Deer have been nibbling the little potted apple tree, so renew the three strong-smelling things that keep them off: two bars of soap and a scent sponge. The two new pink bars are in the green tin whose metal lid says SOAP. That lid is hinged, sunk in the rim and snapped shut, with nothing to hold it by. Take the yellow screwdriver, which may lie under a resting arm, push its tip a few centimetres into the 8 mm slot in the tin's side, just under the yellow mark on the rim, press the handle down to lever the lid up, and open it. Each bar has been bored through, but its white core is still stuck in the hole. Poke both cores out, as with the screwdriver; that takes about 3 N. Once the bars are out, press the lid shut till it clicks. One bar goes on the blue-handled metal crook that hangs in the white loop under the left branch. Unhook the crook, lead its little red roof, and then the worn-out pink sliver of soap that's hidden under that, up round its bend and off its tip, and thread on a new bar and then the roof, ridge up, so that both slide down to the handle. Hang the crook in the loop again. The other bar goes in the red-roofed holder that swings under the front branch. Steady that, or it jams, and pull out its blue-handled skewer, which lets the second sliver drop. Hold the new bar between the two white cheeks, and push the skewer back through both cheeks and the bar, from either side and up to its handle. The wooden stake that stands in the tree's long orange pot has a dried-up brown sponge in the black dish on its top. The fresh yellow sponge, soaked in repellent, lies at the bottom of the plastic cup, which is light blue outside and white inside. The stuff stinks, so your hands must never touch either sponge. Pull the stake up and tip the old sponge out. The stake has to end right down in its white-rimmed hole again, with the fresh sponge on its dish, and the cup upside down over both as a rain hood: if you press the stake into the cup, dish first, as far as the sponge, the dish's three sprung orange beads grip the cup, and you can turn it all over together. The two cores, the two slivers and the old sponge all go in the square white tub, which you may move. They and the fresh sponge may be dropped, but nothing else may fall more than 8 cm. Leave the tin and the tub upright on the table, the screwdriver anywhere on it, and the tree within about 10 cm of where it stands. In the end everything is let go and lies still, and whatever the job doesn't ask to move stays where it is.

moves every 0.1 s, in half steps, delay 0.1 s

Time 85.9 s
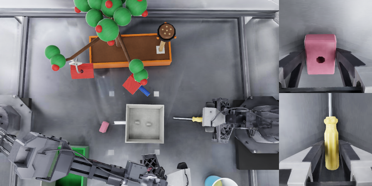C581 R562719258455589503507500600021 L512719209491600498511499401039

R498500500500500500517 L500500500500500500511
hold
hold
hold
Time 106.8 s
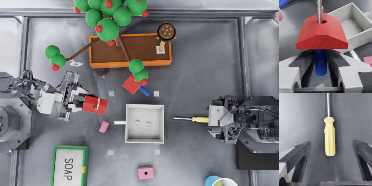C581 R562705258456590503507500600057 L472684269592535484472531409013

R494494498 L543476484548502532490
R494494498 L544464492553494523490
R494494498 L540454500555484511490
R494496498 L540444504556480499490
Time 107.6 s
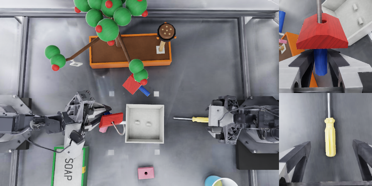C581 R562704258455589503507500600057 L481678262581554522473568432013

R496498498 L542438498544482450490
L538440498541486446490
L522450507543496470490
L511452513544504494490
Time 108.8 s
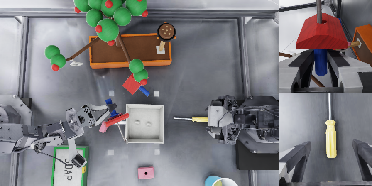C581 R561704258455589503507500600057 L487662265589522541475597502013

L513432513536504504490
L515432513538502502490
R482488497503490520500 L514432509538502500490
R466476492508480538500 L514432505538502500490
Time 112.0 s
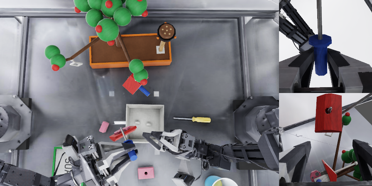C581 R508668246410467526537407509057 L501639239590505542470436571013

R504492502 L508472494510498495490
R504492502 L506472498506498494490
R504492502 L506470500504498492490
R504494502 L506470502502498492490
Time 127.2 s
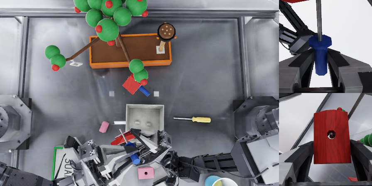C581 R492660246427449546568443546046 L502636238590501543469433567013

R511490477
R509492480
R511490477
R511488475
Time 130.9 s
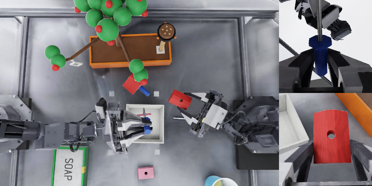C581 R538693275426546549548485587046 L512661252599493508489439578013

R507576592461552486490 L498528470540502506490
R495580594463552486490 L496528470540500506490
R493582568473536489490 L499528472540498506490
R496582538486520495490 L499530476540498506490
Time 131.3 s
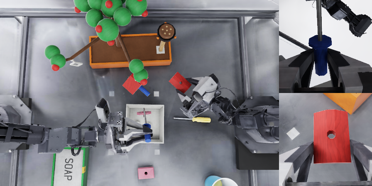C581 R540702289443561555569498573046 L512665247600495505493422562013

R499570514494506494490 L499528478540498504490
R498554508498502494490 L499528482540498504490
R500534508 L501528484540498504490
R502522508 L501530484540498504490
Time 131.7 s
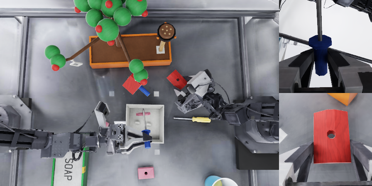C581 R539713293449565556574502567046 L512670243600497504496408538013

R504516508 L501530486540500504490
R504514508 L499530486540500504490
R504516506 L499532490540498504490
R504516506 L499532490540498502490
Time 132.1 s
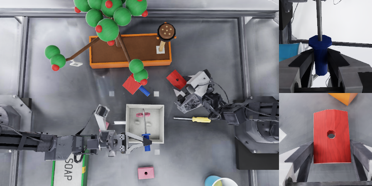C581 R539713293449565556574501567046 L513676240600500503500400508013

R504514506 L500528492534500502490
R504514506 L500526496532498502490
R504514506 L500518500524498503490
R504514506 L500514498516500501490
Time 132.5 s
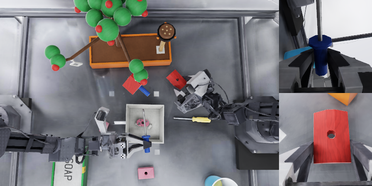C581 R539713293449565556574502567046 L513681239600501503502401486013

R504514506 L498506500506498500490
R504514506
R504514506
R504514506
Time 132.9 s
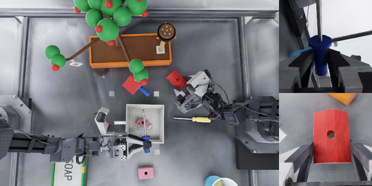C581 R539713293449565556574502567046 L513682238600501503502402481013

R504514506
R504514506
R504514506
R504514506
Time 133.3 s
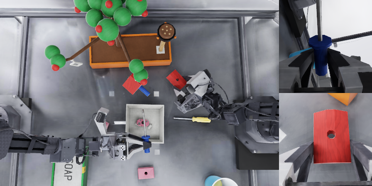C581 R539713293449565556574502567046 L513682239600501504502402481013

R504514506
R504514506
R504514506
R504516506
R504512504
R500508502
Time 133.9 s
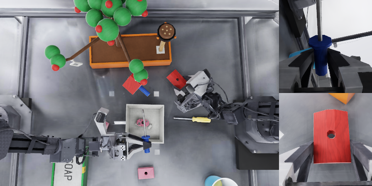C581 R540714294450566556575501566046 L513682239600501504502402481013

R502506502
R500504502
R500504502
R500504502
R502506502
R502506502
R502504502
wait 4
R500510500
R500514500
R498512500
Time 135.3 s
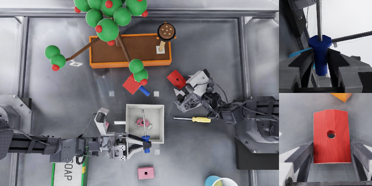C581 R540716294451567556575501566046 L513682239600501504502402481013

R500512500
R500514500
R500512500
R500506500
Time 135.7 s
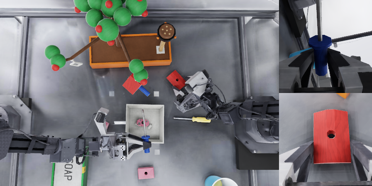C581 R540718294451567556575501566046 L513682239600501504502402481013

hold
hold
hold
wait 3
R502502500500500498514 L500476498474498497490
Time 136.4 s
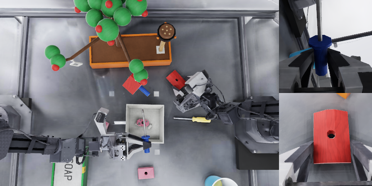C581 R540718294450566556575500566046 L513682239600501504502402481013

R502504500500500498512 L498454496450498495490
R502494496500500498510 L496432494433496489490
R506486494 L494422498429494488490
R511470489 L492424502429494488490
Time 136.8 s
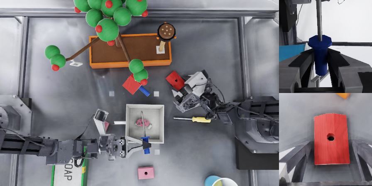C581 R540718294451567556576500565057 L512677238600500506500401512013

R509452486502498500500 L492426508429496488490
R513436479 L491432514429496486490
R515426477 L489436521429494486490
R508432460498490502500 L487442527429494486490
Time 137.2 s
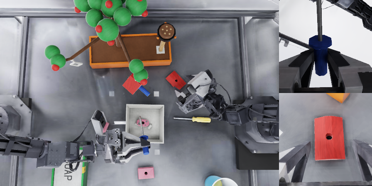C581 R542710293452567557576498565057 L511667240599497510492416554013

R501442442496484500500 L485446529429494486490
R486466413494470498500 L484454533429494486490
R474484389494460496500 L484458537429494484490
R470496379496454494500 L482466545429492484490
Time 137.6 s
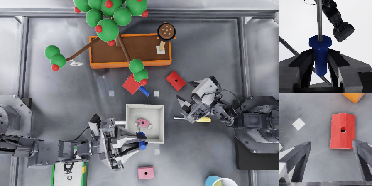C581 R541702282446568550567499574057 L508660243599495515485448584013

R468496377496452494500 L480472545429492484490
R464492378496454494500 L480478545429492484490
R460490376496456496500 L480484543429494484490
R460492374498458496500 L480492543429492482490
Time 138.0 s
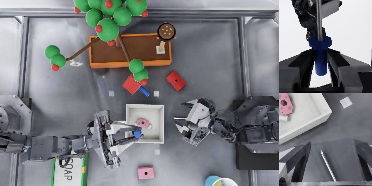C581 R536702261438572532545498589057 L505658249598494521478491597013

R462494374498458496500 L478498541431492481490
R464494374498460496500 L478504537431492479490
R462492374496462496500 L478508535429492480490
R461494372496464496500 L478514533429492480490
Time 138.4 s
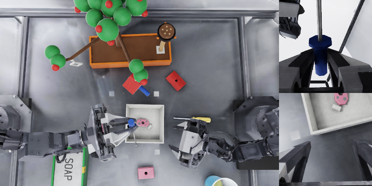C581 R530702241435575516522498597057 L501659254596495527476535591013

R463492370496466498500 L477520529429492480490
R463494372494468500500 L479524523429492478490
R463494370494468500500 L481532517431492479490
R471512407496476500500 L482542507431494479490
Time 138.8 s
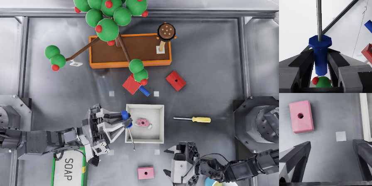C581 R524702220435576503504500600057 L497663258594496534480573566013

R479528443496486502500 L484546497431494479490
R486528471498492502500 L488544491437496481490
R491518476498492504500 L489540489445496483490
R493504482498494504500 L494530490459496486490
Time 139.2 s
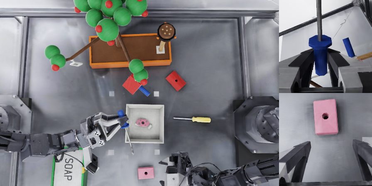C581 R521708212436577498498501600057 L495669257593498538488593535013

R495496482500494504500 L494524494470498492490
R497492486 L496512498482498495490
R497488484 L498508500492498498490
R495488486
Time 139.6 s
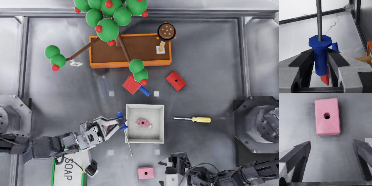C581 R521710211436577497497501600057 L493673256592500540493598516013

R495488486
R495488486
R497488488
R495488488
R497490490
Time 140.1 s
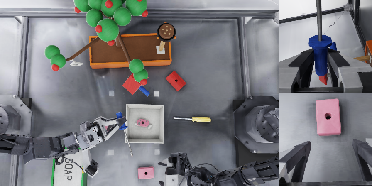C581 R521710211436577497497501600057 L493674256592501540493598516013

R497490490
R497490490
R497490490
R496490492
R496490492
R498490492
R498492494
R498492494
R498492494
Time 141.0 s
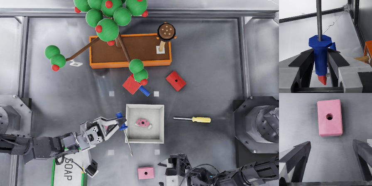C581 R521709211436576497496501600057 L493674256592501540493599515013

R498492494
R498492494
R498492494
R498492496
R498492496
R498494498
R498494498
R498494498
R498494498
R498494498
R500494500
R500496500
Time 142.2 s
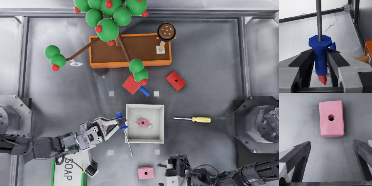C581 R520709210435576496496501600057 L493674256592501540493599515013

hold
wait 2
R488518501500498498500
R476530501500496498500
R470540504
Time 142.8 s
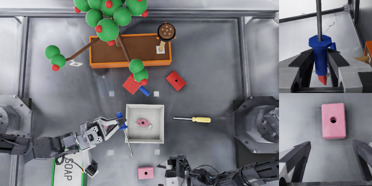C581 R520708209435576495494501600057 L493674256592500540493599515013

R473540511502500498500
R483528511
R486524509
R486524509
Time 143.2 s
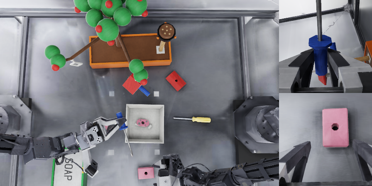C581 R516713209435576493492502600057 L493674256592500540493599515013

R486526509
R487524511
R487524511
R487524511
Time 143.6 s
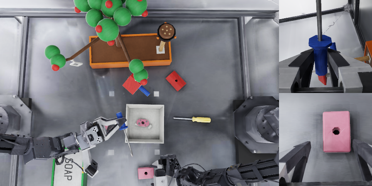C581 R514715208435576493491502600057 L493674256592500540493599515013

R491522510
R495516510
R497512510
R497510510
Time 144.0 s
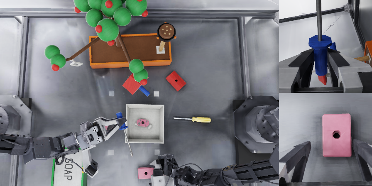C581 R512717208435576493491501600057 L493674256592500540493599515013

R499510512
R499512512
R499512512
R499512512
R499510512
R499510512
R499508510
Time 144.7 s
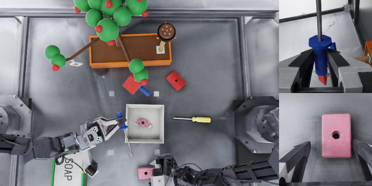C581 R512718208435576493491501600057 L493674256592500540493599515013

R498506508
R500506506
R500506506
R500506506
R500506506
R500506506
R498504506
R498504504
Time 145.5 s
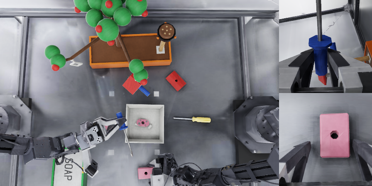C581 R512718209436576494492501600057 L493674256592500540493599515013

R498502502
hold
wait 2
R500500502500500500470
R500500502500500500470
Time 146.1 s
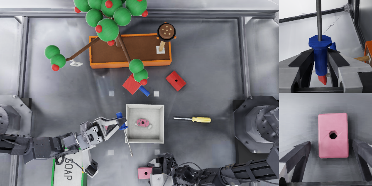C581 R512719209436576494493501600051 L493674256592500540493599515013

R500500502500500500482
R500500500500498500489
R500500500500498500489
R502500500500500500489
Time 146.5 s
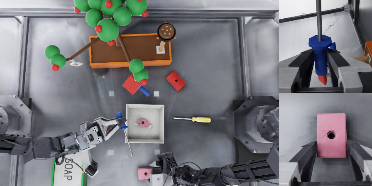C581 R512719209436576494493501600038 L493674256592500540493599515013

hold
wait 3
R502492502
R502484502
R500466500
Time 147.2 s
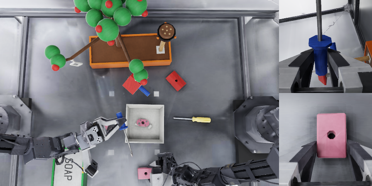C581 R512719210436577495493501600038 L493674256592500540493599515013

R500448496
R496422496490498505490
R496404496482498507490
R496392500464492510490
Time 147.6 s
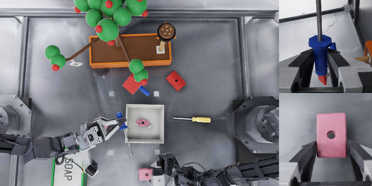C581 R512713210436577494492500600038 L493674256592500540493599515013

R500390504448488511490
R500390508443484513490
R502422506460486506490
R508418504462482504490
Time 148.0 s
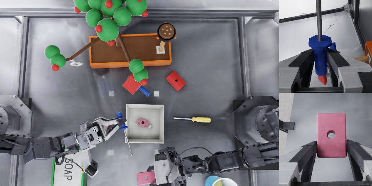C581 R511693211432566469486529595038 L493674256592500540493599515013

R512400499464468500490
R510378507460462498490
R497370524472462493490
R492370530480462491490
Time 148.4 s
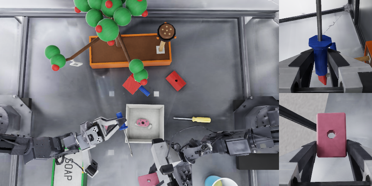C581 R512679211439558447475549583038 L493674256592500540493599515013

R473396559491476488490
R458422582499488488490
R441456601503500488490
R435470607503506490490
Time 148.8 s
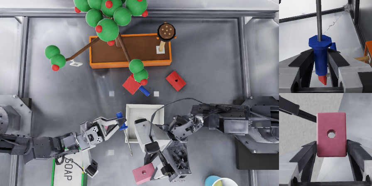C581 R507660223453559434469559575038 L493674256592500540493599515013

R450498577504506494490
R468520542502504496490
R483524511
R486516503
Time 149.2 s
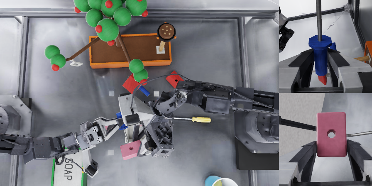C581 R500662236454563438476559577038 L493674256592500540493599515013

R490504501
R492496498
R494490498
R494490498
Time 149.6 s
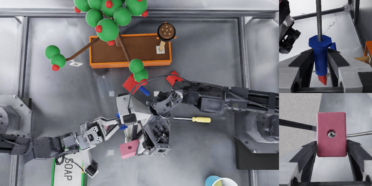C581 R499664236454563438476559577038 L493674256592500540493599515013

R494490498
R494490498
R494490498
R494490498
R496492498
R496494498
R498494498
R496494500
R498494498
R496494500
R496494500
R496494500
R496492500
R496492500
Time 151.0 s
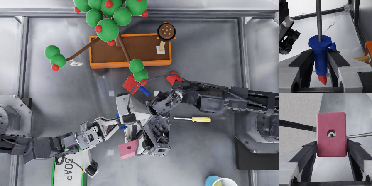C581 R499664236454563437475559577038 L493674256592500540493599515013

R498496500
hold
hold
hold
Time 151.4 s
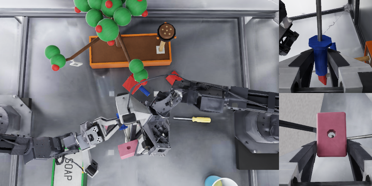C581 R498663236454562437475559577038 L493674256592500540493599515013

R502506496
R502512494502500502490
R504516492
R507522490
R509522486500498500490
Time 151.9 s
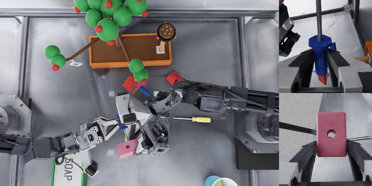C581 R498663236452562438474557578038 L493674256592500540493599515013

R509518484
R509514484
R507510486
R507510488
